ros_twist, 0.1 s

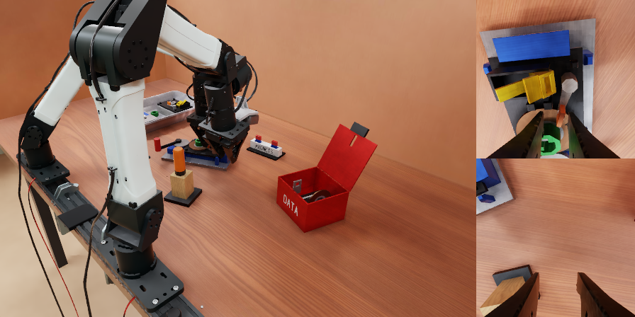R 308 -153 114, 19 6 -98, 12 -99 -4, 34. L 378 11 67, 1 -1 -100, -93 -36 -1, 19. Camera -183 -695 521, 60 62 -50, 72 -70 0

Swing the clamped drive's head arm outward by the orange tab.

right_twist: {linear: {x: 0.000, y: 0.000, z: 0.000}, angular: {x: 0.00, y: 0.00, z: 0.00}}
right_gripper: {position: 0.034}
left_twist: {linear: {x: -0.032, y: -0.028, z: 0.060}, angular: {x: -0.08, y: -0.13, z: 0.00}}
left_gripper: {position: 0.018}
